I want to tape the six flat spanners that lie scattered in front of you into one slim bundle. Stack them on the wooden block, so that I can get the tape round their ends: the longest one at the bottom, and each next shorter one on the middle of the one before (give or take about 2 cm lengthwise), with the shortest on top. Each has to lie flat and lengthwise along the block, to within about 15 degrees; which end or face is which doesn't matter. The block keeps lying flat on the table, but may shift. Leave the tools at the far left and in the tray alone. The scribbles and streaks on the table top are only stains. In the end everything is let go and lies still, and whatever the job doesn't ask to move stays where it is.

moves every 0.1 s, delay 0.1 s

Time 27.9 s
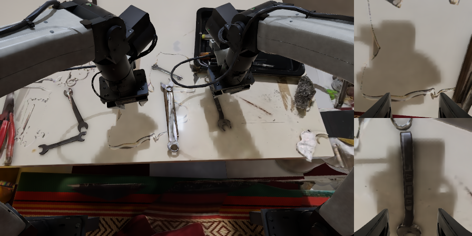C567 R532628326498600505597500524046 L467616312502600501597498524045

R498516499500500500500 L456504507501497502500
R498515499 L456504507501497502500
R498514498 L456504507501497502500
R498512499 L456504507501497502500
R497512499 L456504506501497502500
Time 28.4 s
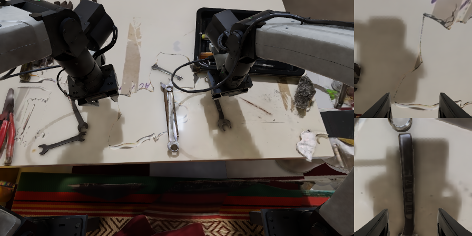C567 R532631326498600506597501524046 L450616315502600503595497532045

R498511499 L456504506501497502500
R498510499 L455504506500497502500
R497509499 L460504505500498502500
R497509499 L461512505500497502500
R497509499 L465518504500497502500
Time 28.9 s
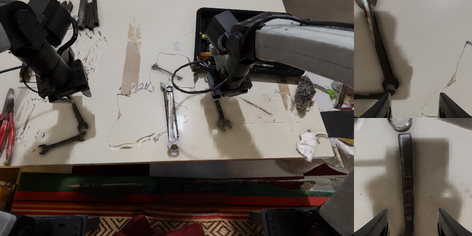C567 R532632326498600506597501524046 L433616318502600505591496540045

R498507499 L472518502499498502500
R498503499 L478520500499497502500
L482522500499497502500
L483522498498496502500
L488521498497496502500
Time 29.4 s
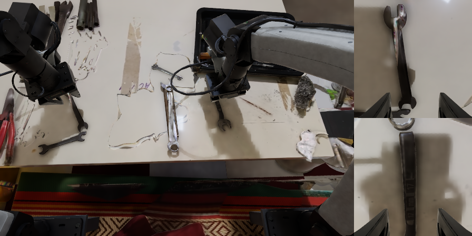C567 R531634326498600505597500524046 L425621319502600508589495546045

L492521498497496502500
L495522497497495502500
L495521496496495502500
L494521495496495502500
L495522496496495502500
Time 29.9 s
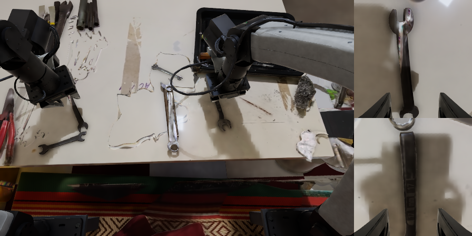C567 R531634326498600505597500524046 L424624319502600510587494549045

L495523496495495502500
L494521496495496502500
L494521496495497502500
L495519495495497502500
L495518495495497502500
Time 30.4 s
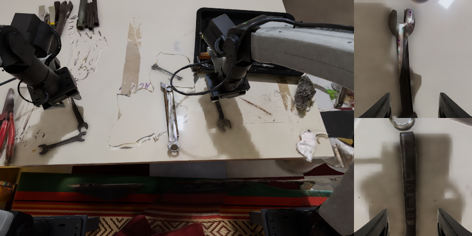C567 R531634326498600505597500524046 L424626319502599510586493551045

L494517495495497502500
L494517496495498502500
L495516496495498502500
L495516496495498502500
L495513496496498502500
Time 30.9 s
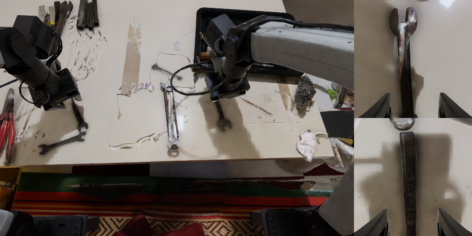C567 R531634325498600505597500524046 L424629319501600508586495552045

L496507498
L498503499
hold
hold
hold
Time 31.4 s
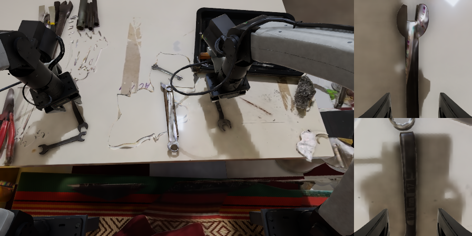C567 R531634325498600505597500524046 L423630318499600506585497553045

hold
R500503495
R500506490499500500500
R501508486497500499500
R502508488496500498500
R502508493497500499500
R503509494497500498500
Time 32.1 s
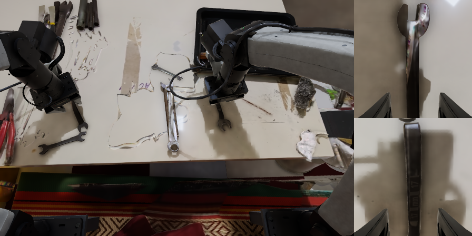C567 R531636324499600504597500524046 L423630318499600506585497553045

R503511495496500498500
R503511495496500498500
R502509496497500498500
R502506497
R501503498
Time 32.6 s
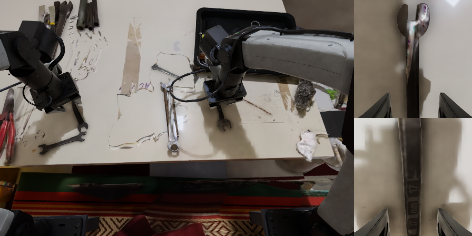C567 R531639323501600501597499524046 L423630318499600506585497553045

R501503498
R501503498
R501503498
R501503498
R501503498
R501503498
R501503498
R501503498
R501502498
R501502498
R501503498
R501502498
R501500498499500499460
R501498498499500499460
R502498499499500499477
R502495500499501499489
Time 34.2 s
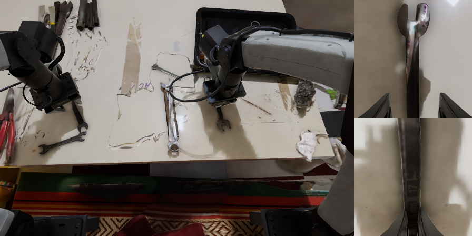C567 R531639322500600500597500525012 L423630318499600506585497553045

R502492496499500499489
R501489493500500500489
R502490487
R502490481
R502481483
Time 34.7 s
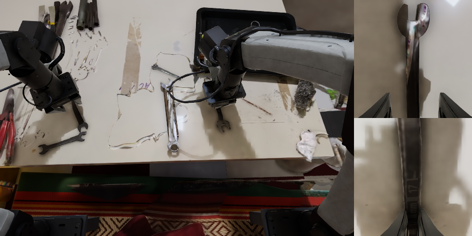C567 R531639320501600499597499524012 L423630318499600506585497553045

R502472490
R493460494501502501490
R482450498504503502490
R461442503507504505490
R449439503509505506490
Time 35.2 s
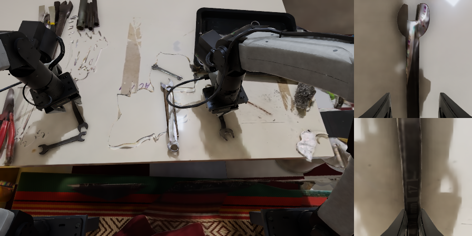C567 R528632313506600493597496524012 L423630318499600506585497553045

R447450500508506506490
R451465498506507505490
R456479495503508503490
R471486497502507502490
R470486497502507502490
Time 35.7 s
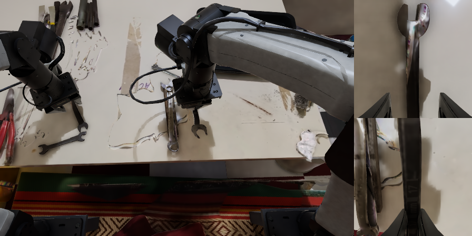C567 R508623311502600498598498521012 L423630318499600506585497553045

R469484498502507503490
R470485499503505503490
R475491498503505503490
R480494499502506503490
R484494501502506503490
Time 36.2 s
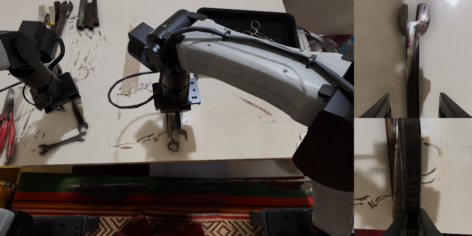C567 R498623308503600498599498515012 L423630318499600506585497553045

R489496503502505503490
R493496504503505504490
R495496505503504504490
R498496502502503502490
R501498500
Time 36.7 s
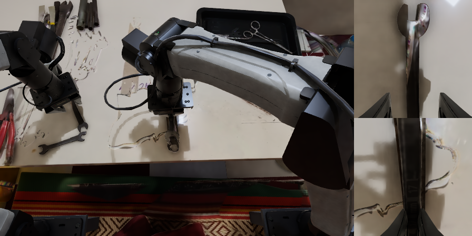C567 R496626308501600498599499510012 L423630318499600506585497553045

R500499501501502502490
R501500500
R501498500
R500497501
R500495501
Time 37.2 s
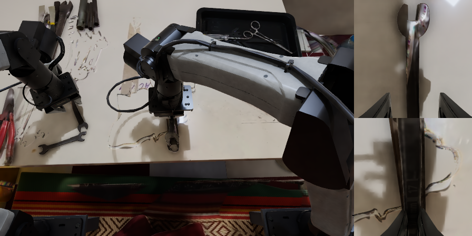C567 R496629308501600498600499509012 L423630318499600506585497553045

R500494501
R500494501
R500494501
R500494501
R500494501
R500493501
R500493501
R500493502
R500494502
R500494501
R500494501
R500494501
R499494501
R499496501
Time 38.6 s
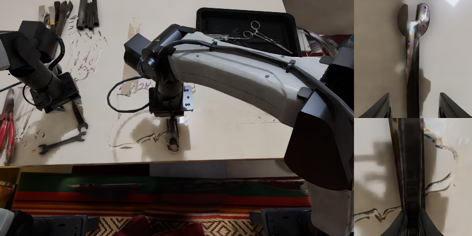C567 R496628308500600499600500509012 L423630318499600506585497553045

hold
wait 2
R500502500 L499504500499502500500
R500504500500501499490 L499508499497503500500
R500506500 L499511499497503500500
R501507499 L499510500497502500500
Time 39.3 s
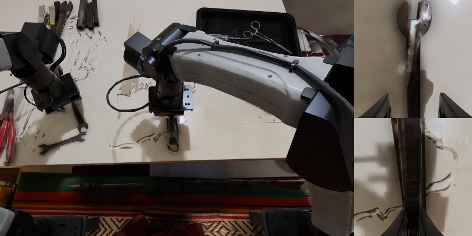C567 R496628308500600500600500508012 L423633318499600503585499552045

R501508499 L499507502
R502510499498500498490 L499506502498501500500
R502510499498500498490 L499506503498501500500
R502511499498500498490 L499505504
R502512498498500497490 L499503505
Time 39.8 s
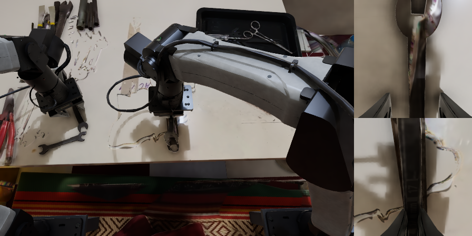C567 R495628309500600500600500508012 L423636317499600500586501552045

R502511498498500497490 L499503505
R502511499498500497490 L499503504
R502512499498500498490 L499503504
R502512499498500498490 L499503504
R502512498498500497490 L499503504
R502511498498500497490 L499503504
R502511499498500498490 L499503504
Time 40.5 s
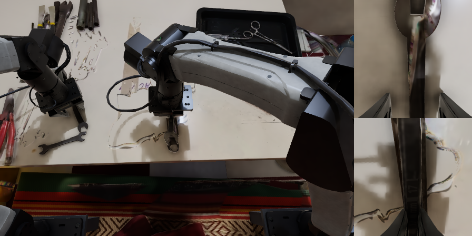C567 R495628309500600500600500508012 L423636317499600500586501551045

R502509499 L499503504
R501505499 L499503504
R500502499 L499503504
R500502499 L499503504
L499503504
L499503504
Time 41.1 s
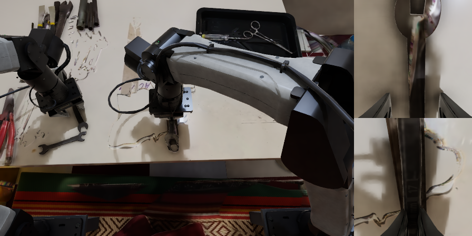C567 R496630308501600498600499508012 L423636317499600500586501551045

L499503504
L499503504
R500500500500500500535 L499501504499500501460
R500500501500500500535 L499498504499500501460
R500500500500500500524 L499498503499500501477
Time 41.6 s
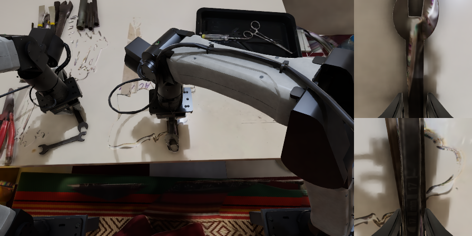C567 R496631308501600498600499508046 L423636317500600499586501551013

L499498502500500501488
R500491500501500501500 L499498503500500501488
R500482500503500503500 L499498502500500501488
R500471501503500503500 L499488502
R500461501502500503500 L499478503
R504456505503495504495 L506467504502502501490
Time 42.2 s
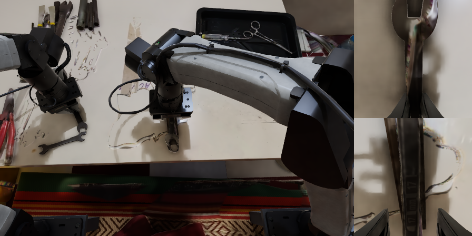C567 R497630307504600496600496508046 L423635316500600495586503551013

R503455511505490506495 L514459509505503500490
R512463513505484505495 L524455509507504500490
R519470517505480505500 L533452510509505500490
R520475516504480504500 L532455510509504499490
R525480513503480503500 L534458508509503499490
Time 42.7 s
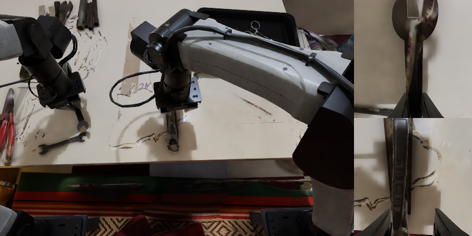C567 R502622311501600498598499522040 L431625315499600493589504544013

R527484511503479502500 L536461505508502499490
R530484512503479502500 L541461504508502499490
R521483511504483503500 L531466505509501498490
R522483513504482503494 L532473505508500498490
R526484513504480503494 L536478502507501498490
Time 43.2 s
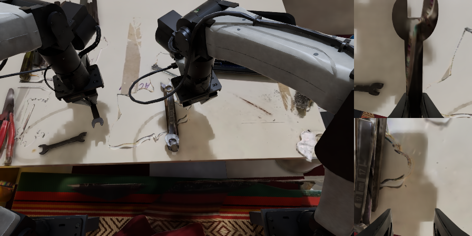C567 R512622315502600497591500541037 L444619315498600494592504539013

R530484515503479502500 L543479501507502498490
R532484516504478502500 L545484500505502498490
R532484516504476502500 L545488499504502498490
R531484514504476502500 L543491499503501499490
R531484515504476502500 L544491498503502499490
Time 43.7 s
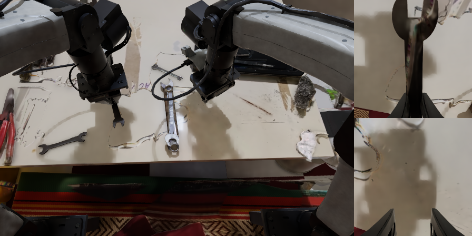C567 R524622320502600496580501560034 L462616314499600498595502532013

R531485515504476502500 L545491498503502498490
R529485515504476502500 L544490499503502498490
R527485513504476501500 L544491498502502498490
R524485512504476501500 L545491498503502498490
R521485510504478501500 L542491497503502498490
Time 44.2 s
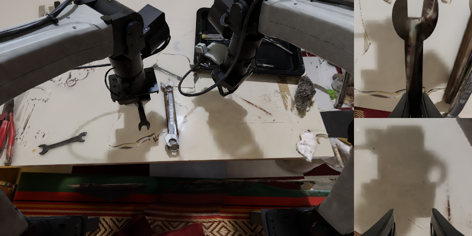C567 R535622326501600496563503578034 L479616313499600499597502525013

R520485509504480501500 L541490496502503498490
R517485507504482501500 L538490498502503498490
R513485505504486500500 L530491500503502498490
R508485503504491500500 L524496499503503498490
R505485502504494500500 L520499498502503498490
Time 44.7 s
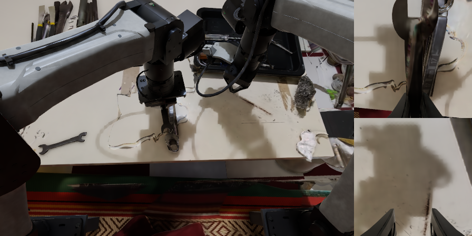C567 R540622328501600496548503588034 L492616311499600499598501519013

R505485501504497500500 L516499499502503498490
R505485501504498500500 L512501500502503498490
R505485501504498500500 L509501501503504497490
R504488501503499500500 L507501501503505497490
R503493501 L503502497501505499490
